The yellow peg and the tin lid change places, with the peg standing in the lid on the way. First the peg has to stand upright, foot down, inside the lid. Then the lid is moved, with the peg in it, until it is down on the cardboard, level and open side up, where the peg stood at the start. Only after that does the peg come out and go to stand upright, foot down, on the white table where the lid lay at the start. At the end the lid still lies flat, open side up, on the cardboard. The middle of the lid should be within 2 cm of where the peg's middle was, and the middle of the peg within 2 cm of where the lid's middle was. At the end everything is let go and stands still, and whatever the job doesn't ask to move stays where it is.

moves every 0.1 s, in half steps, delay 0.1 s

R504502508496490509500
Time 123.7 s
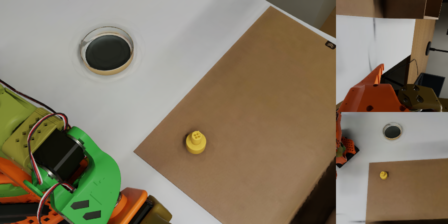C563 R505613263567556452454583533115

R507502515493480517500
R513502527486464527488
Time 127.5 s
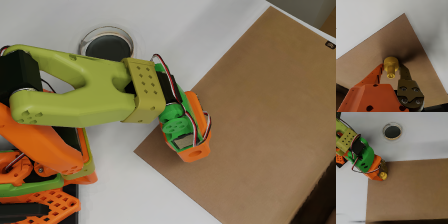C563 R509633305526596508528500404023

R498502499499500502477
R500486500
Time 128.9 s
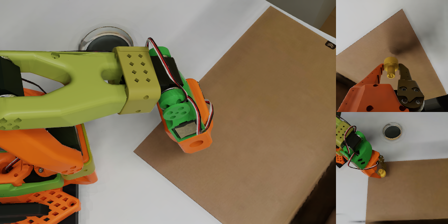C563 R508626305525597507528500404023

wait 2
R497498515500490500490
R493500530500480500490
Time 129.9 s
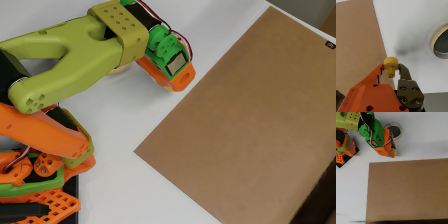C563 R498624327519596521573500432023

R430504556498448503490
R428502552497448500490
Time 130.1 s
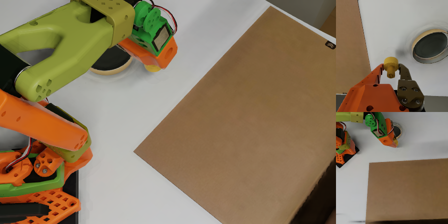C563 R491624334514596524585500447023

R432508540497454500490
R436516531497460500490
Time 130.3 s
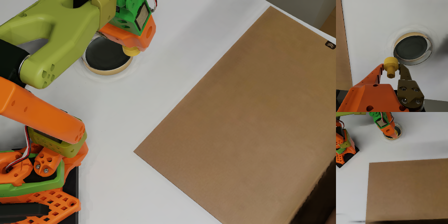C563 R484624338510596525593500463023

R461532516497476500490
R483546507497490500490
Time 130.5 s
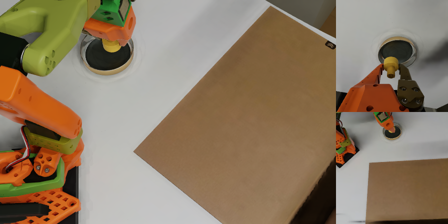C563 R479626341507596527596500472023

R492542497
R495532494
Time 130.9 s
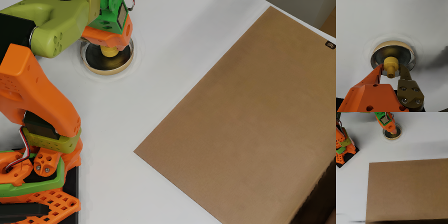C563 R479632341507596526596500473023

R497508493497500500508
R498506496
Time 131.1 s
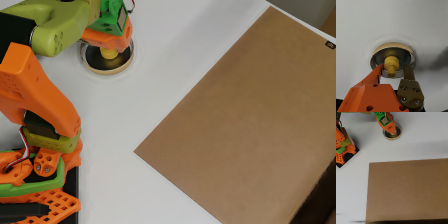C563 R478632341507596526596500474032

R498504496
R498506496
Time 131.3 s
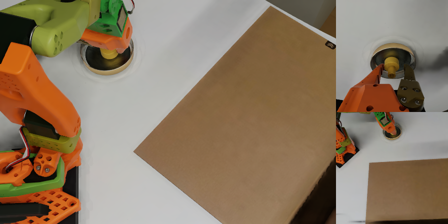C563 R478633341507596526596500474032

R498504496
R498504499
R498502499
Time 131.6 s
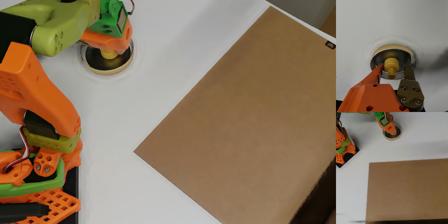C563 R478633340507596525596500474032

hold
R501484498
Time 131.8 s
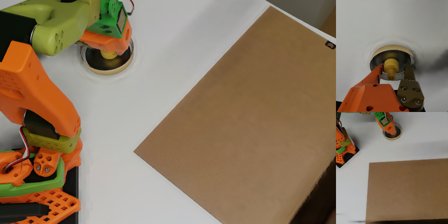C563 R478633340507597525597500474032

R504470498
R502444504
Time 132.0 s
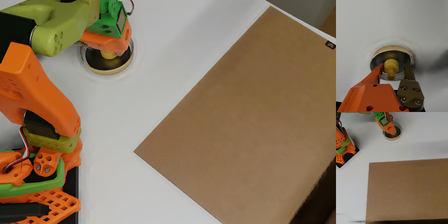C563 R478631339506597523597500474032

R500424507
R470456511506482499488
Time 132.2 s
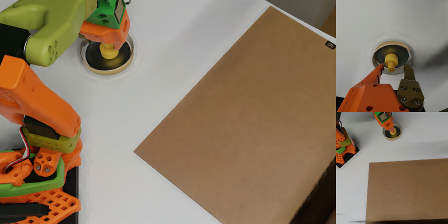C563 R478624340506597523597500474032

R439498510506464499488
R446512503503470500487
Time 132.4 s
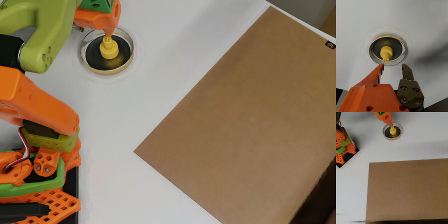C563 R471624340503597524599500487022

R466510500500482500494
R484504501500490500500
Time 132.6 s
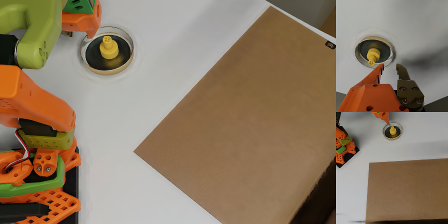C563 R467625341501597525600500495017

hold
hold
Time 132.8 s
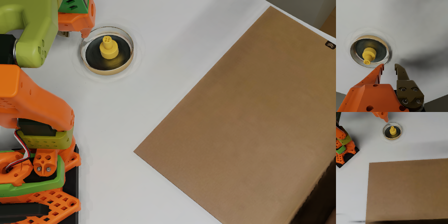C563 R467625341501597525600500495017

hold
R500512500
R498526499
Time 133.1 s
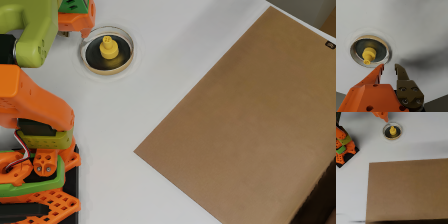C563 R467626341501596526600500495017

R496534495
R497534498
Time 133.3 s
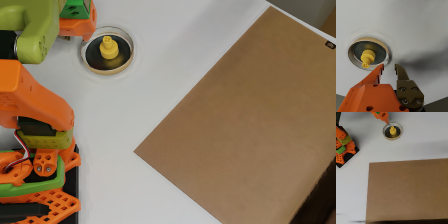C563 R467629341501596526600500496017

R498526499
R500516497
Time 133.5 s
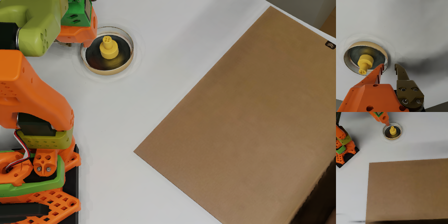C563 R467632341501597526600500496017

R497510498500496500490
R494506498500494500490
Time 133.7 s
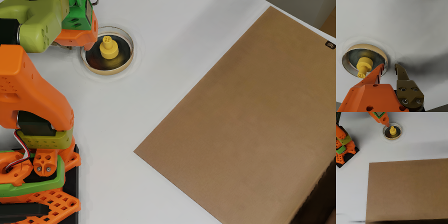C563 R467633341501596526600500496013

R494504498500496500487
R497502500500498500494
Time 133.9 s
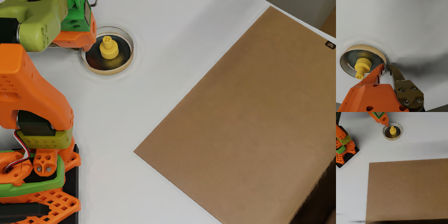C563 R466633341500596527600500498003

hold
hold
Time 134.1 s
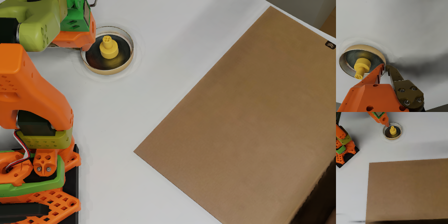C563 R466633341500596527600500498003

hold
R498488499
R500474497
R500464500
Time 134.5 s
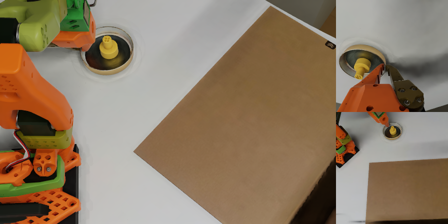C563 R466631339500597524600500498003

R501458508
R500474507
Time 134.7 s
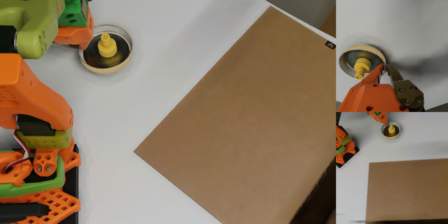C563 R466628340500597524600500498003

R500486507
R502492504
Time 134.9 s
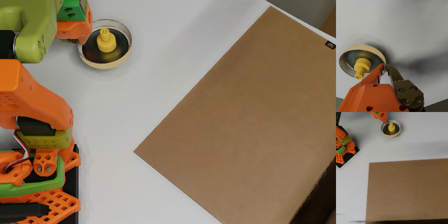C563 R466628340500597524600500498003

R502492504
R499492504
R499492504
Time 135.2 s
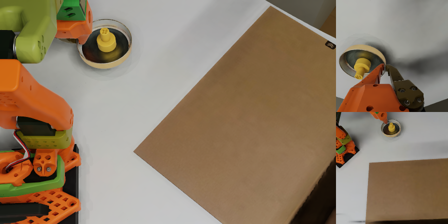C563 R466627340500597525600500498003

R500496503
hold
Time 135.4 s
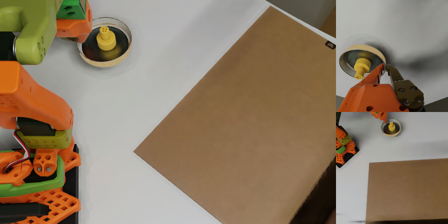C563 R466627340500597525600500498003

hold
hold
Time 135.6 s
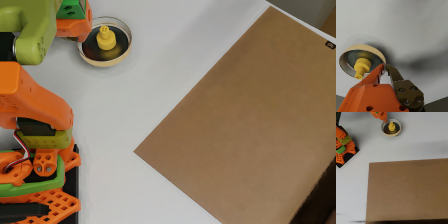C563 R466627340500597526600500498003

R517500497500510500498
R533500494500520500498
R557500486499534502498
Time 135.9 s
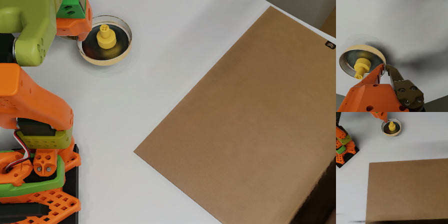C563 R468626341501596527600500494003

R572502478497546500498
R579504465497552500498
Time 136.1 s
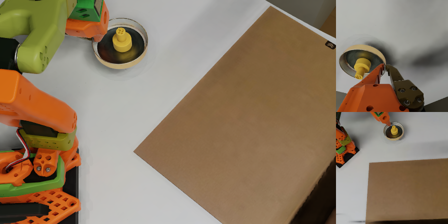C563 R478626338507596526596500474003

R579504458497554500498
R575502450497554500498
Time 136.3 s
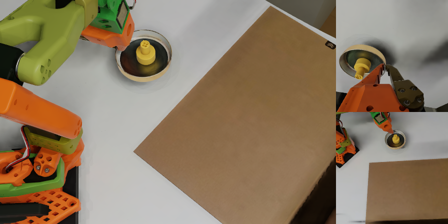C563 R484626335511596525592500460003

R567502445499552502498
R559504439499552502498
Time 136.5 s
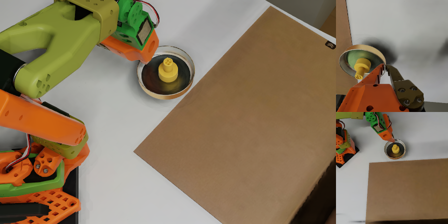C563 R493626329517596522579500439003

R551504438499552502498
R538506444499544502498
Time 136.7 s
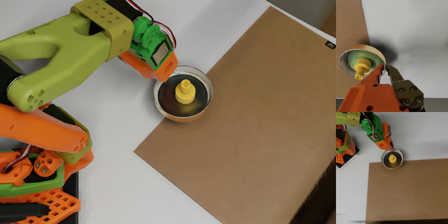C563 R498626324520596520570500429003

R528508447499538502498
R519522460499528502498
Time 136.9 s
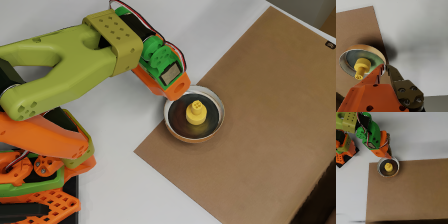C563 R501626318521596516560500420003

R513534472499520502498
R504532483498510503498
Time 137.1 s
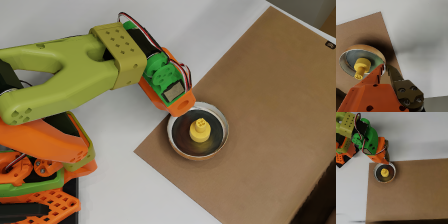C563 R503629316524596515554500416003

R497528490497504505498
R496518495498502503514
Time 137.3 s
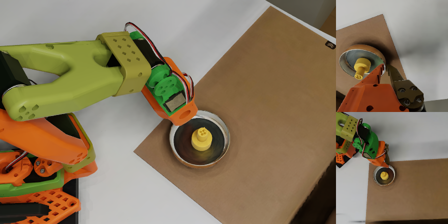C563 R503631316523596515553500415003

R496512495498502503509
R496508495498502503506
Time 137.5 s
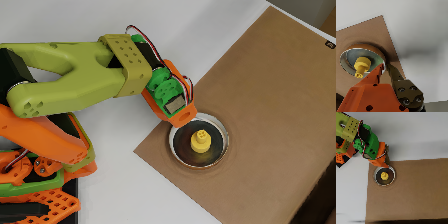C563 R503632316524596515553500415011

R496506495
R496506495
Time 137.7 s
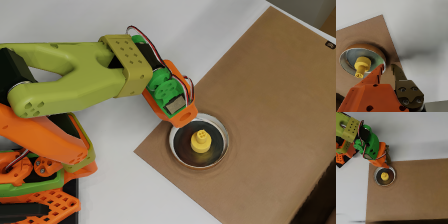C563 R503632316524596515553500415011

R496506495
R498504496
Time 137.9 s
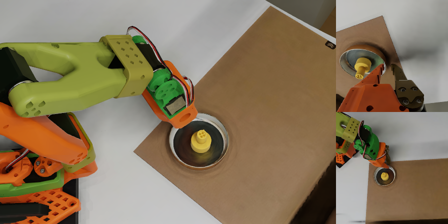C563 R503632315523596514553500415011

R497502498
hold
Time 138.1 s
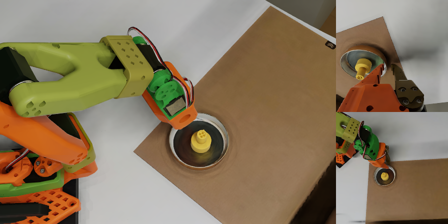C563 R503632315522596514552500415011

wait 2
R501486498
R502472497
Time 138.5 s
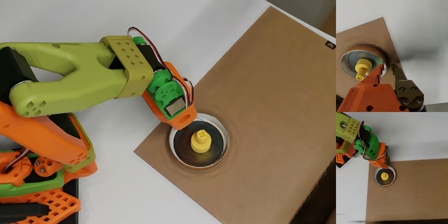C563 R502632314520597513552500415011

R513446492502508497507
R519430487503514495507
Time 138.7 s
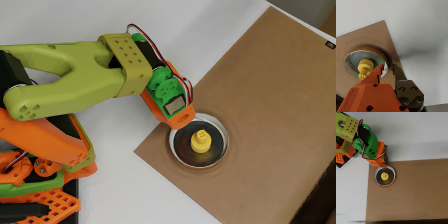C563 R502628313520597511550500413012

R531452471503526492519
R539480456502538494515
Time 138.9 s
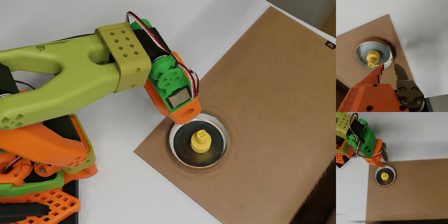C563 R505623311522597510542500409021

R528492464501530498515
R517496476501518498507
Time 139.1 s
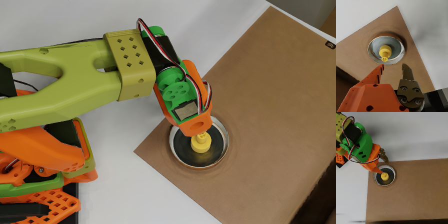C563 R509622306525596508531500405032

R508498489501508498500
R505498496
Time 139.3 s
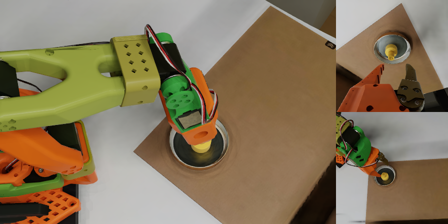C563 R509622305525596507528500404035

hold
hold
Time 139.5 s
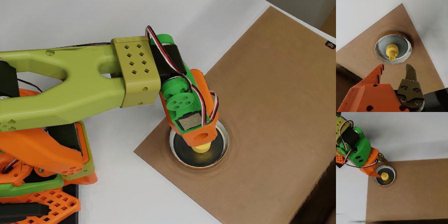C563 R509622305525596507528500404035

hold
hold
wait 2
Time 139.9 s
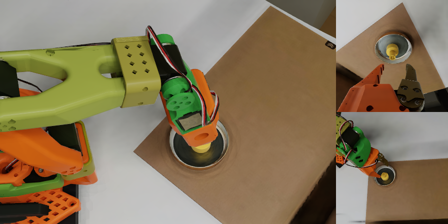C563 R510621305526596507528500404035

hold
R500518500
R500536500
